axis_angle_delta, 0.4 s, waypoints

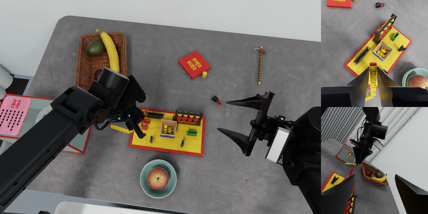R 336 -141 280, 16 99 -2, 76 -11 64, 69. L 353 83 179, 27 -46 -85, -78 -62 9, 11. Camera 144 5 765, 38 4 -92, 11 -99 0

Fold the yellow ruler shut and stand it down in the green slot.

right position: 0.0 0.0 0.0; gripper: 7.0
left position: 2.0 -2.5 2.1; rotation: -0.56 0.42 0.72 29.0; gripper: 0.0
